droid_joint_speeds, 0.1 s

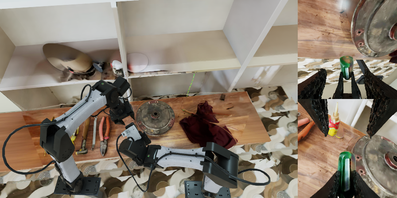R joints 74 94 56 -9 46 17, 227 39 131, 82 25 -51, 44 -84 30, 20. L joints -31 103 95 -75 20 -56, 273 75 166, -9 -34 -93, 41 -87 28, 54. Camera -128 -43 963, 55 2 -83, 4 -100 -1

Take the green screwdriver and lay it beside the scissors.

[0.00, 0.00, 0.00, 0.00, 0.01, 0.00, 1.00, -0.05, 0.00, -0.10, 0.12, -0.01, -0.06, 0.42]
